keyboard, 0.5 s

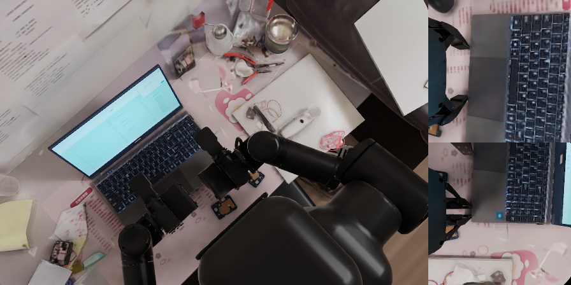R 33 1187 127, -6 100 7, 77 0 64, 13. L -125 1210 -1, -1 100 1, 75 0 66, 104. Camera 1205, 0 98 18, 100 0 0

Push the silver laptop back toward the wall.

R> a12 w13 q1 x1 L> a10 w11 q1 x1
